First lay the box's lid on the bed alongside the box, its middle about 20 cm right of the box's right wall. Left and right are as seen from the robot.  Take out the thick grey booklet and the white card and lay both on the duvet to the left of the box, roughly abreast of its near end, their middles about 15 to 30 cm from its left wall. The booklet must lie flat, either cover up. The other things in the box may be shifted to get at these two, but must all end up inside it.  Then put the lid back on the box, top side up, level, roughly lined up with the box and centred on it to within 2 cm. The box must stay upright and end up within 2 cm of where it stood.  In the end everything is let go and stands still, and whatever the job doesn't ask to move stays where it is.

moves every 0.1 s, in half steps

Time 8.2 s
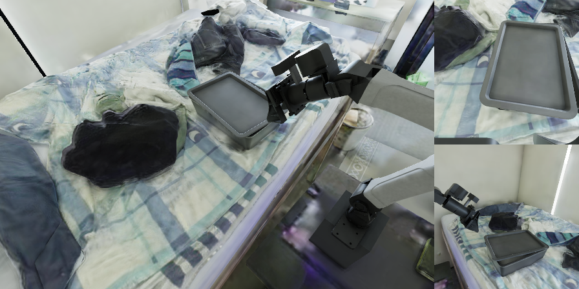C550 R539628386447564556572498570073

R498502500502498498463
R496504499507498495463
R492512498514494489475
R490520498522492482500
R490532498531488476508
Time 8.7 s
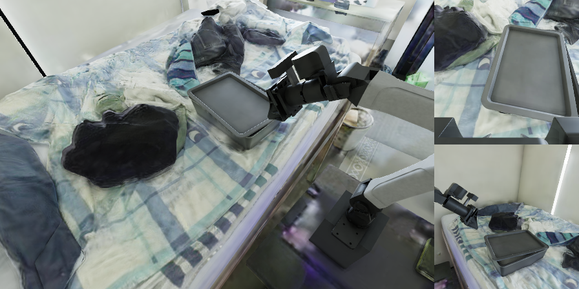C550 R537628386446561558568491572037

R494540499537488469500
R495542503542488465500
R494534509545488466500
R496532511547490467500
R495528513549490467500
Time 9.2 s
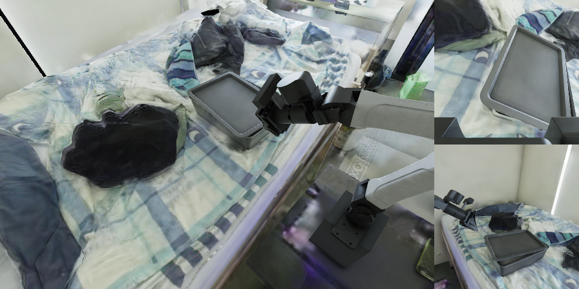C550 R533635384450557566555462574035

R494526511549490467500
R493526513549490467500
R491528513549490467500
R491532513550488465500
R490536510550488463500
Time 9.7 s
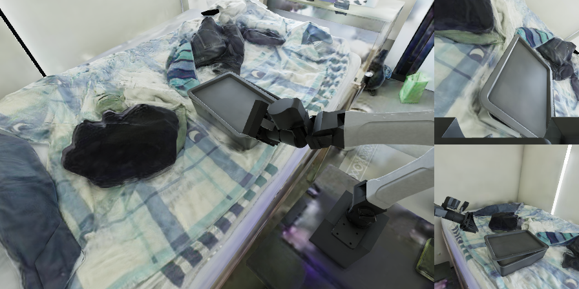C550 R530640384451545575538434565035

R488534510548488463500
R486532507548488465500
R486528507549488467500
R487528506549488467500
R487526504549488467500
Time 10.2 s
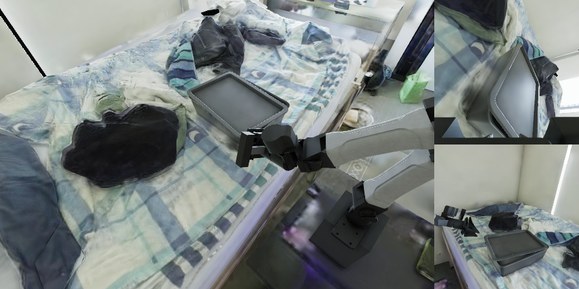C550 R526646384450533580516413546035

R487522504547488469500
R489516502542490474500
R491510502537492477500
R498504502527496485500
R500508500523496486500
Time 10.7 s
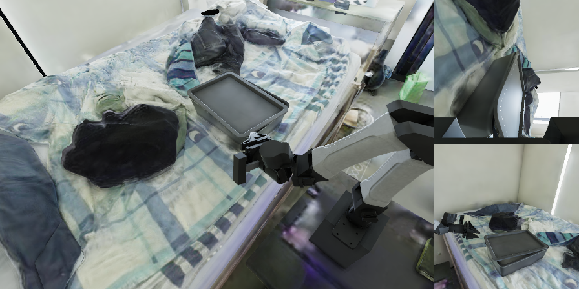C550 R523649385448523582501404528035

R500514498524496484500
R498524498524494480500
R501528496523494476500
R505520497518496483500
R507510497510498490500
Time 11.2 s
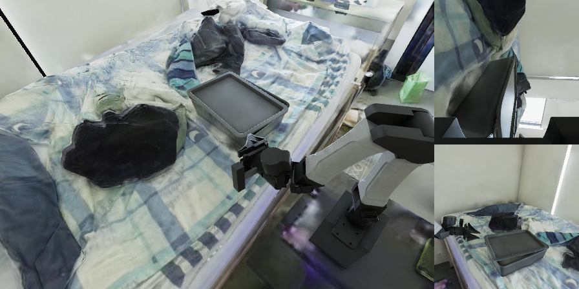C550 R522650385446517582493402516035

R509506498505500493500
R509512498504502493500
R511516496502502490500
R511518496502502492500
R511520496500502492500
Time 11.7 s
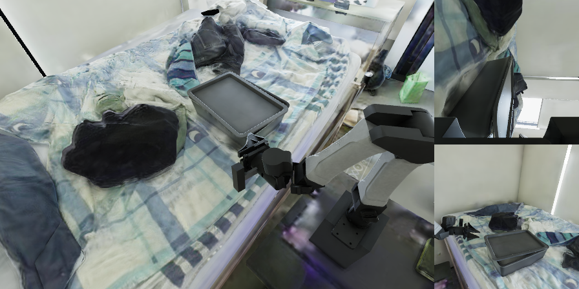C550 R522649384446515583493401513035

R508518500500502492500
R504510501
R502506500
hold
hold
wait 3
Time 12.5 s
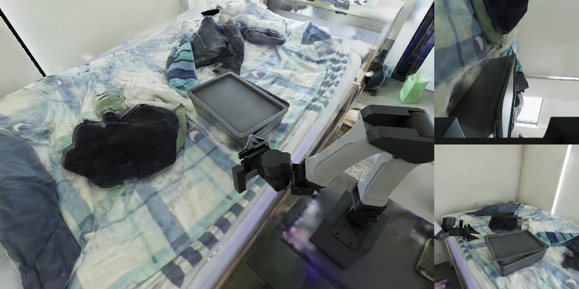C550 R523651385447516583491401513035

R492508511
R486514522
R475514534
R468502540501496506500
R460484539503494515500
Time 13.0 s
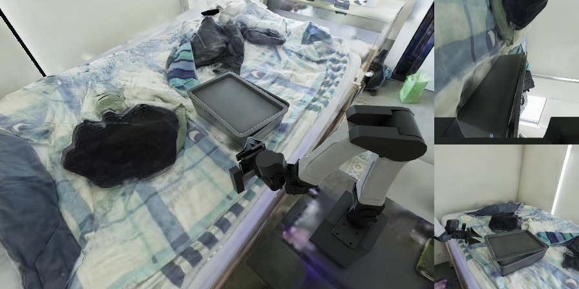C550 R522657389450521584483403515035

R462476525503494517500
R463474521503494515500
R467474520503494515500
R469476522504494513500
R473478523502496511500
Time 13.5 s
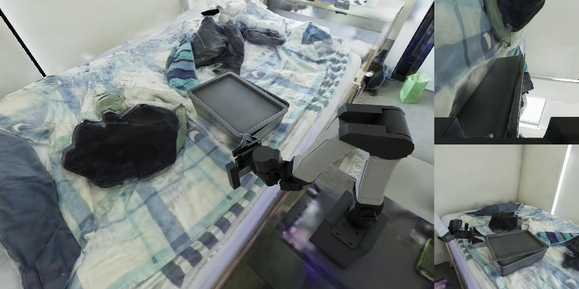C550 R519657392448520583485402514035

R471478521502496511500
R469478522502496511500
R474482519502496511500
R479484514502496509500
R482482509502496509500
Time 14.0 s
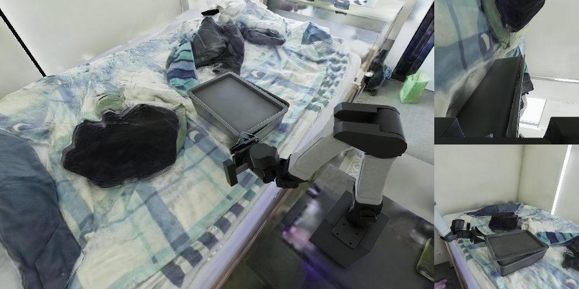C550 R517657394448520583486402514035

R482478507502496511500
R482478507502496511500
R482478507502496511500
R486478507502496511500
R491484504503498507500
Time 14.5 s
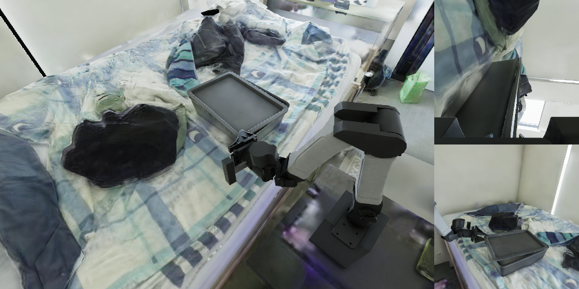C550 R516656395446518583489402514035

R498492502
R498496500
hold
hold
R500500500500500500464
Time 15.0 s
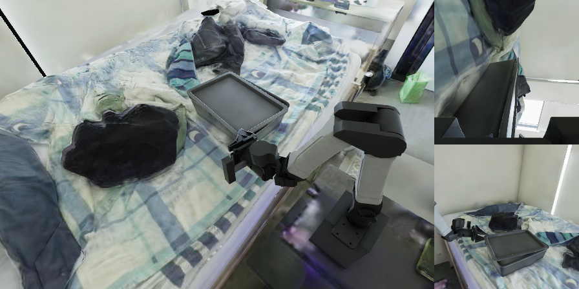C550 R515655395446516583490401513029

R500500500498500500464
R500498500498500500478
R500498500498500500489
R500488500502500502488
R502478500504500503488
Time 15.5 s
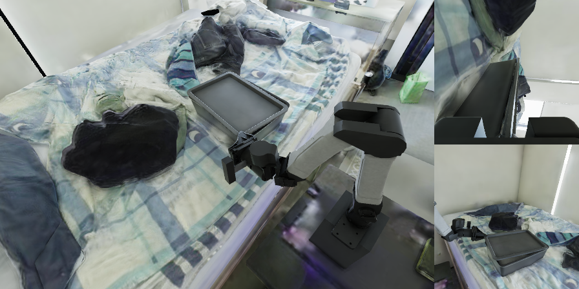C550 R515655395446517582489401513012

R500446500511500508490
R500416500518500512490
R504382503527500520490
R505358503532500525490
R526368522530500524490
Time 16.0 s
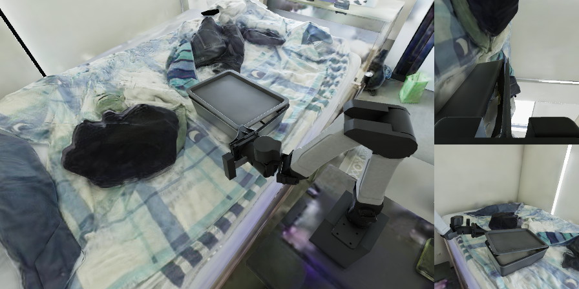C550 R515645396444509583492400505011

R547384540528500524490
R548408538523500519490
R557436540518498514490
R555454540513494509490
R559462542511488508490
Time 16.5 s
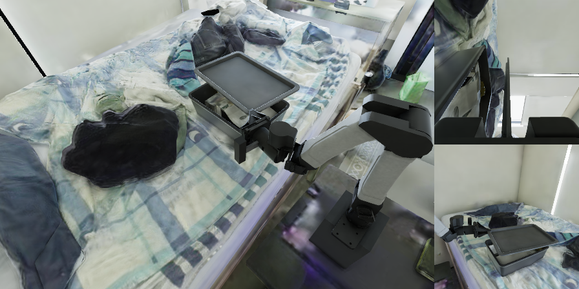C550 R525637406445501584497400500011

R545458531510490510490
R545456531512490511490
R546458534512488511490
R551460539510484510490
R543458529512490511490
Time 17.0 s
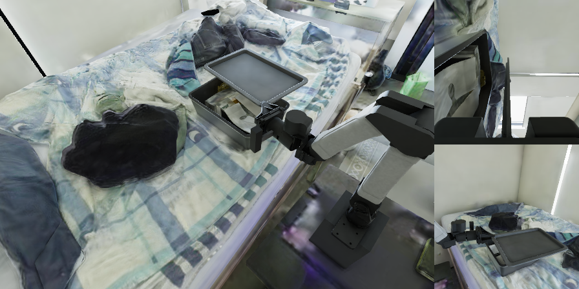C550 R537638417444502583497400501011

R543454529512490511490
R541454531514488511490
R548456538514484511490
R539454528514488511490
R541454529515488509490
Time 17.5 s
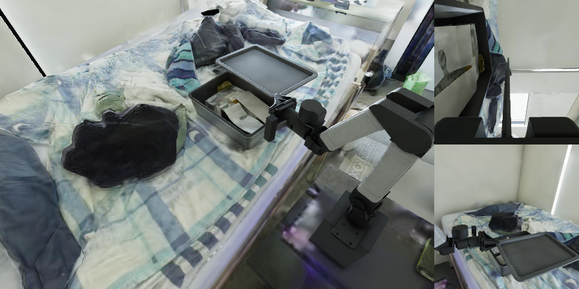C550 R549638426444502583499400502011

R539454530515486509490
R541454539515484509490
R533454531515488507490
R531454539517488507490
R532454543517486507490
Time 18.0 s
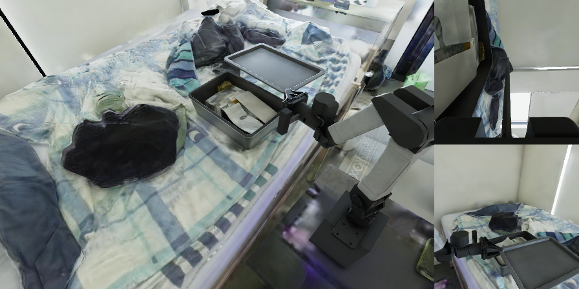C550 R559640434441503581500400504011

R539452552517484505490
R529446538519488506490
R529454538520490504490
R529468538516490501490
R532480545515488499490
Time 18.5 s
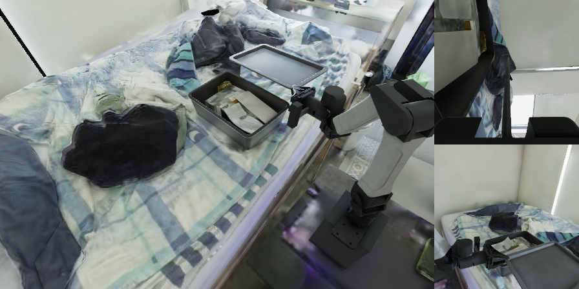C550 R568643443438505578501400507011

R542492547513492496490
R542498547513494494490
R538504546512492490490
R518490530514492491490
R513496525511492488490
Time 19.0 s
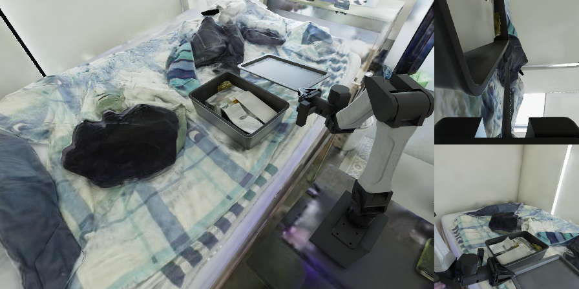C550 R578653451438511578500401514011

R511506525507492483490
R513516529505492483490
R515536525498494477490
R513546519494496476490
R507544514494496476490
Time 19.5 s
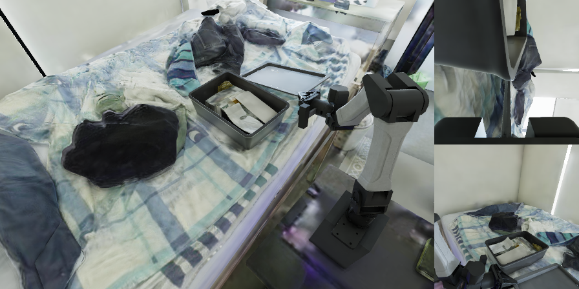C550 R581661455437521575489402518011

R505540507491498482490
R506554501487498485490
R505562497482500486490
R507566497482502488490
R505562495482502490490
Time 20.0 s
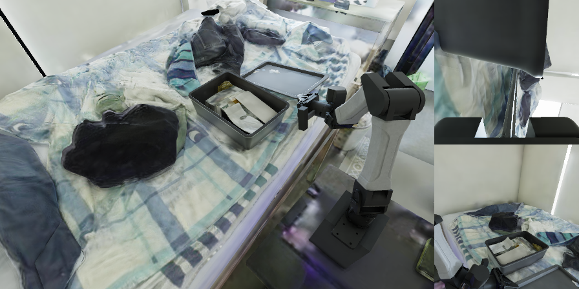C550 R582667456438529573482404522010

R505554497484502491490
R500546498487502491492
R499548496485502493492
R497556493483502493492
R498560487479502494492
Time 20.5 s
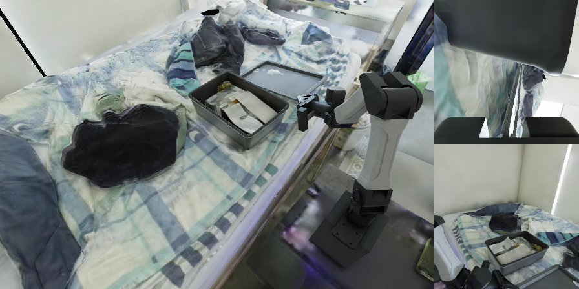C550 R582668457438530573479405521008

R499560485479502494492
R499560485479502494492
R499558485481502494492
R499556485481502494492
R499556485481502494492
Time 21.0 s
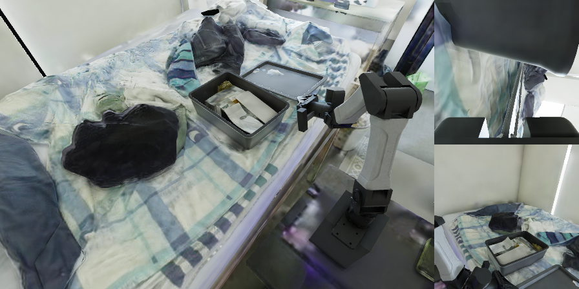C550 R582669457438531573478405522008

R499554485480502496492
R499550485480502496492
R496542487482502498491
R496534487486502499491
R496526489487502502490
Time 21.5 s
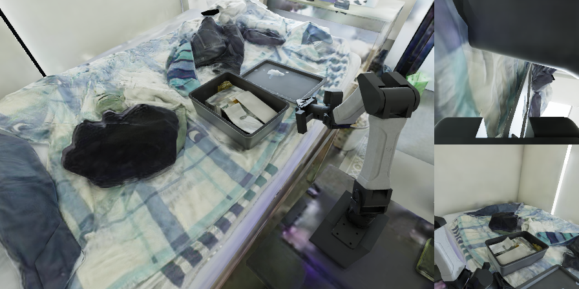C550 R583673457440536572475407526011

R498520489489500502490
R498514491491500502490
R500512492493500503490
R499510494495500503490
R501508494
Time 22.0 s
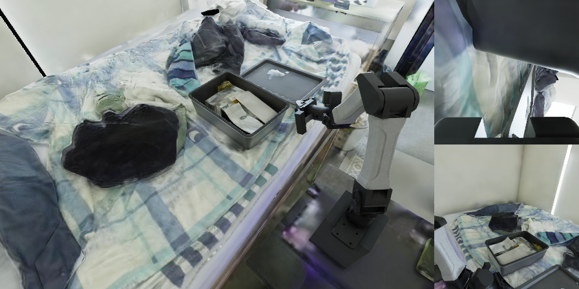C550 R582675456441538571475407528011

R501508494
R501508494
R501506494
R501506494
R501506494
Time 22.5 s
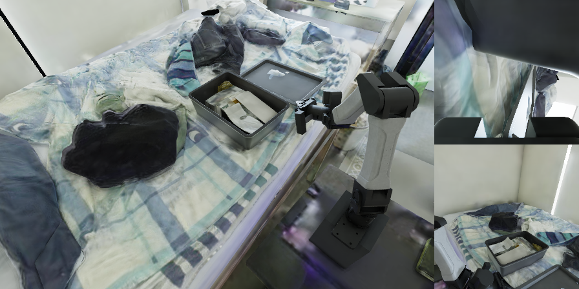C550 R582675456441538571476407529011

R501506496
R501504496
R501504496
hold
hold
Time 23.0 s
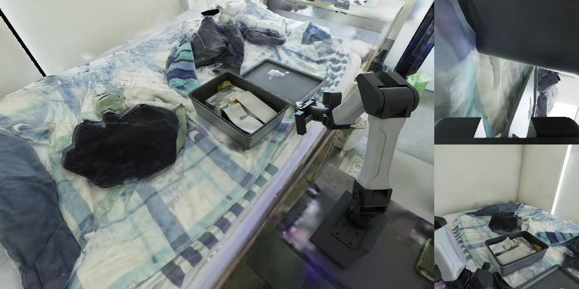C550 R582676456440538570476408530012

hold
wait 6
R502496500500500500516
R502496500500500500516
R505494495500500500516
R509476496506500499500
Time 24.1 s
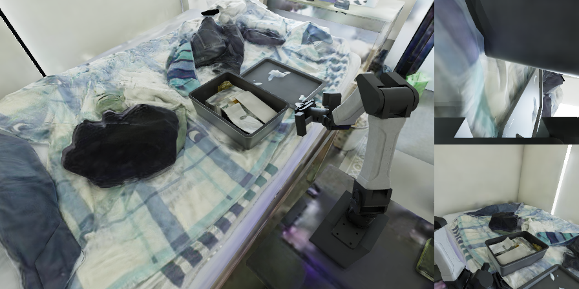C550 R582678454440540569476409533026

R520462482
R531446467503500496500
R535410468495502493500
R533376478490504488500
R521328498491502482500
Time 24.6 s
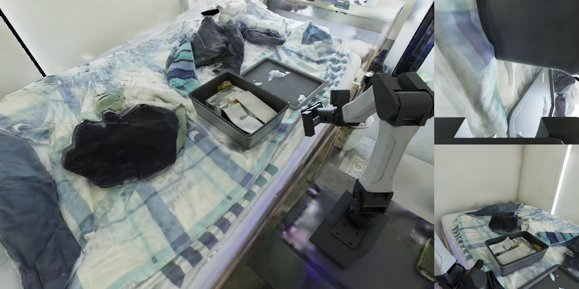C550 R586674444441551562476415547026

R514340521505500483500
R515328525502502478500
R500358508494502476500
R484364497487502473500
R453374493497496473500
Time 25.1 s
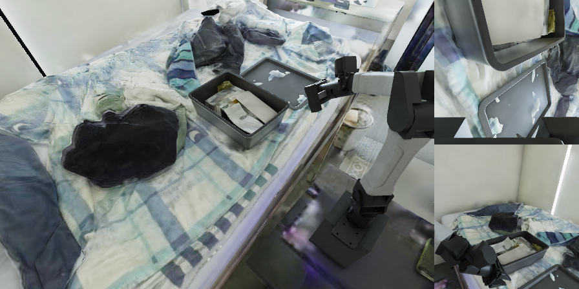C550 R584653445445564554468425558026

R436394491503494474500
R440418492509496477500
R441426499510498480500
R439420508516498483500
R437412520522498484500
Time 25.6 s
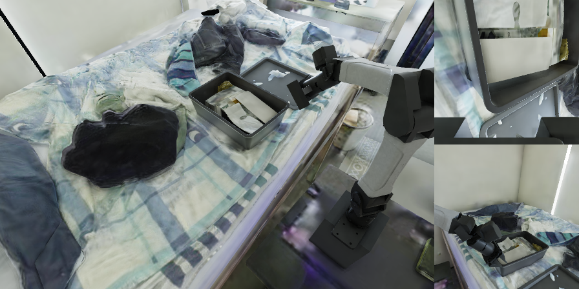C550 R569649437450576540454437562026

R428414524521498486500
R426426524519498487500
R430432525517500487500
R433444521515500487500
R436450522514502489500
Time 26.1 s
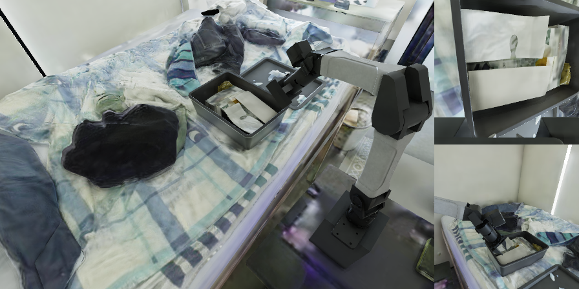C550 R553647433456584532444446562026

R444456524516502491500
R464452529519504496500
R473454535521506498500
R474454540522506500500
R469454543524504501500
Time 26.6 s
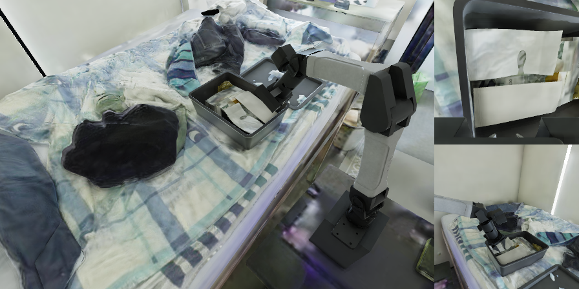C550 R548651430463589526439455566026

R467454542524504503500
R466450540524502503500
R469446545526502505500
R470446547527502505500
R468448547527502507500
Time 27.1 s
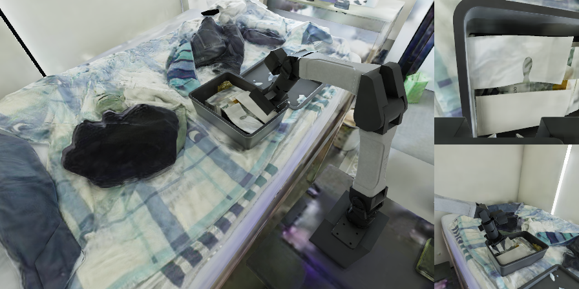C550 R546654429467591523437460567026

R468448547527502507500
R470444549527502509500
R472438549529502510500
R475436552531502510500
R475434552530500512500
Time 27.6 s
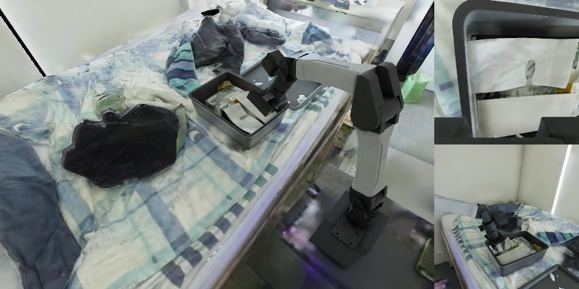C550 R545656428469593521437463568026

R475436552530500512500
R473436552530500512500
R476440548528500512500
R480454539525500509500
R484466527519500508500
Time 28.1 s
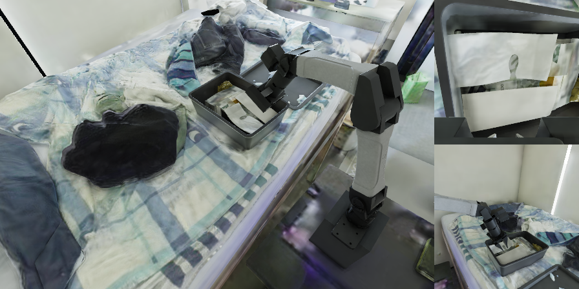C550 R543650433466590529439456565026

R488476518513498507500
R494480511509498506500
R497484504505500503500
R500488498
R503492496
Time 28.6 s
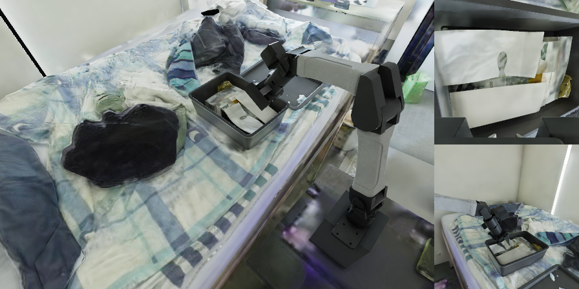C550 R542648435464587534440451563026

R503498496
R503504495
R503508496
R503508496
R503508496
R503508496
R501508496
R503508496
R503508496
R503520495495500497500
R503530495495500495500
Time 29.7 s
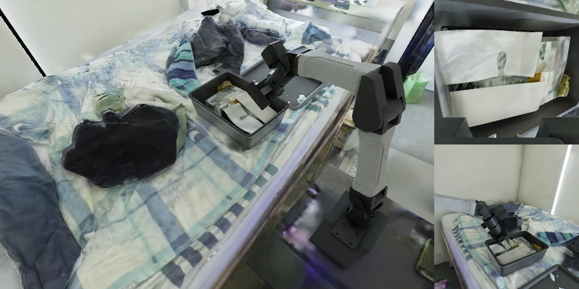C550 R542647435464587534440451563027

R506556491489500492500
R508578491486500487500
R505590495486498487500
R503598496486498487500
R500588500490500490500
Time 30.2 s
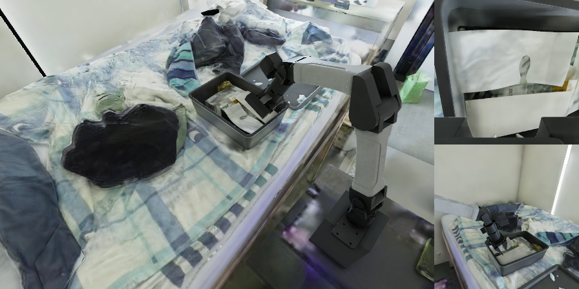C550 R544659432470592527437460566027

R497568505495500493500
R491546513
R486536518
R478530528504500503500
R469528535503500505500
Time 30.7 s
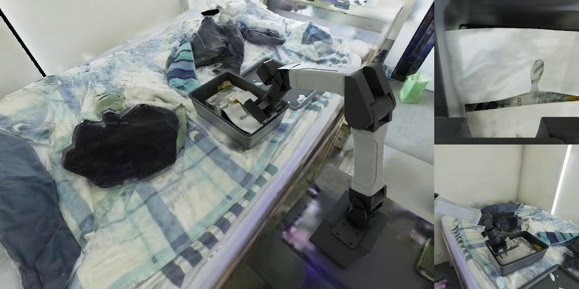C550 R544665432472592526436462566027

R461520543505500505500
R451506551509500508500
R446498557510500510500
R447502553508500510500
R449506551506500509500
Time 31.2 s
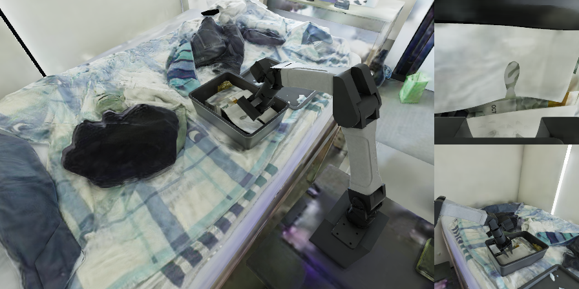C550 R537665440469590530436457564027

R451506549506502509500
R449506549506502511500
R450508547506502511500
R450508545506502511500
R450508545504502511500
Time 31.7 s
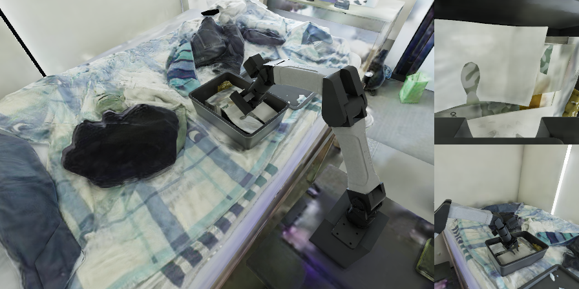C550 R530663448465587535438451561027

R455506540504502511500
R461504533502502509500
R471498521500502508500
R474492517500502508500
R482480511502502511500
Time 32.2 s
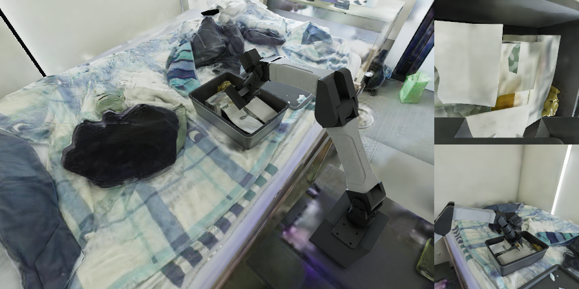C550 R525660454462584539440445559027

R484470507504502511500
R495464497505500515500
R500446490511500518500
R520448469516500524500
R530448463521500527500
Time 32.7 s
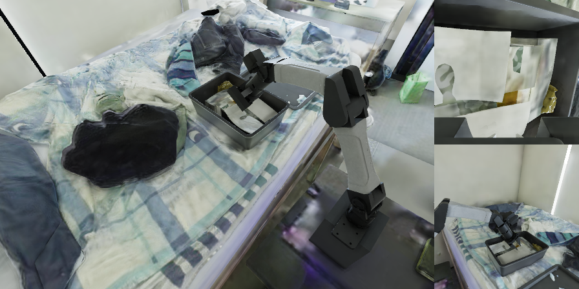C550 R527657449459582541442442557027

R529456469521500527500
R520460490523502527500
R512466502522502525500
R510474502518502522500
R506474501515500519500
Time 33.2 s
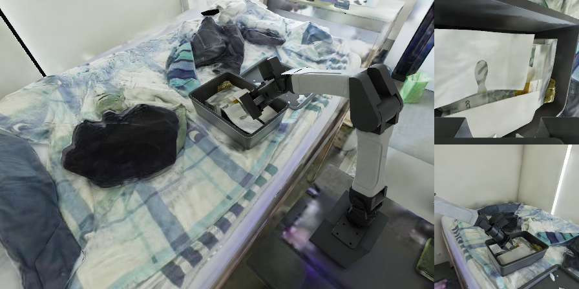C550 R534656442453575547447434553027

R504472503513500517500
R504472503511500516500
R504474503511500514500
R504478501509500514500
R506480499510500512500
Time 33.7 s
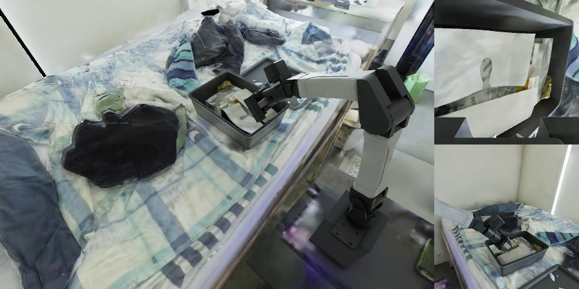C550 R536655440450571550450429550027

R504482503508500512500
R499480506506500511500
R496478509506500511500
R494480509504500509500
R496482507504500509500
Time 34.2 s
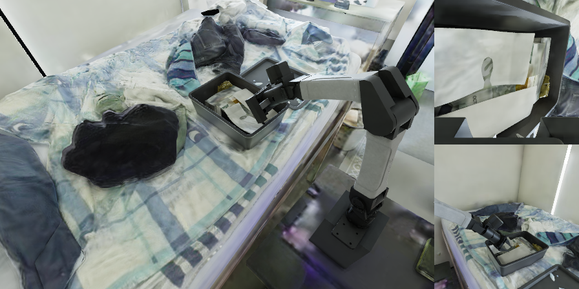C550 R537654439449569551451428549027

R496484507503500507500
R497486505503500507500
R497490504
R498492502
hold
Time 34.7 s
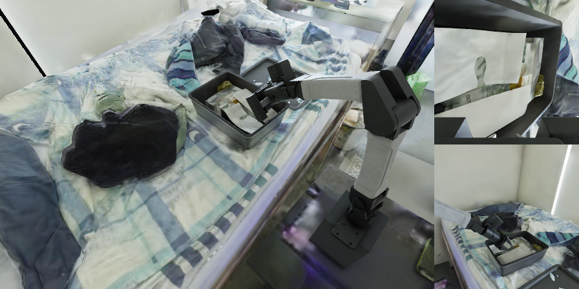C550 R536652440447567552453426547027

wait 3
R504504499495500495500
R505506497490500490500
R509512494478500479500
R514518493469500469500
R519536487461500460500
